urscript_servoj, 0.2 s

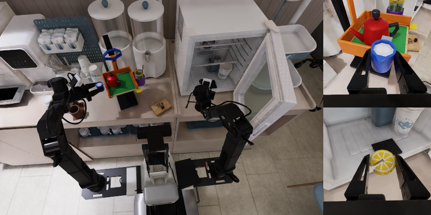R joints 18 102 -40 -39 -41 12, 417 -314 137, 86 -40 -31, -41 -91 5, 40. L joints 12 101 -69 -2 -65 29, 402 255 240, 54 -81 -24, -83 -55 -3, 34. Camera -162 -17 917, 51 -4 -86, -10 -100 -2
servoj([0.3073, 1.7861, -0.7028, -0.6794, -0.7093, 0.2074]) # right
rq_move(154) # right
servoj([0.2066, 1.7621, -1.2097, -0.0366, -1.1297, 0.5127]) # left
rq_move(170) # left

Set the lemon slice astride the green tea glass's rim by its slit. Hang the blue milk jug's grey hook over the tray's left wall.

servoj([0.3418, 1.7568, -0.5715, -0.9069, -0.6398, 0.0528]) # right
rq_move(255) # right
servoj([0.1843, 1.7664, -1.1984, -0.0619, -1.1123, 0.4765]) # left
rq_move(255) # left
